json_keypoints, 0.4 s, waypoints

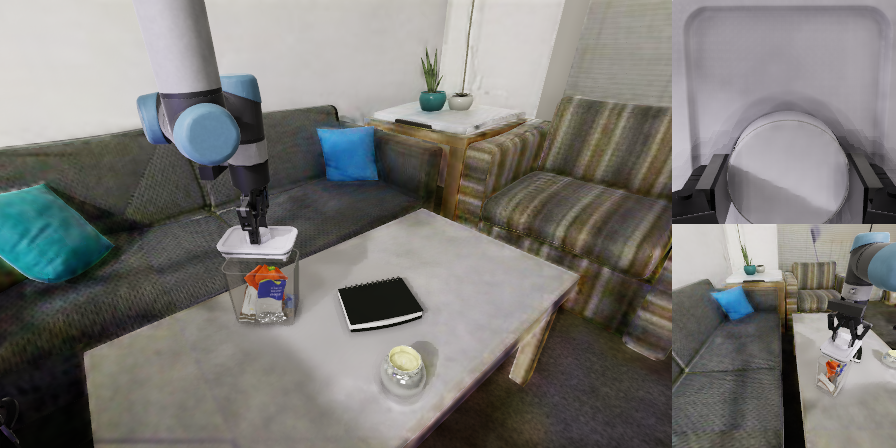R 543 6 227, 0 0 -100, 79 61 0, 46. Camera 203 -531 572, 65 60 -48, 67 -74 -2
{"arm": {"points": [542.7, 5.8, 347.4, 516.6, -14.4, 227.4, 569.0, 26.4, 227.5]}}

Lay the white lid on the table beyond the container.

{"arm": {"points": [694.8, 19.1, 359.9, 687.3, 7.8, 239.9, 701.5, 30.1, 239.9]}}
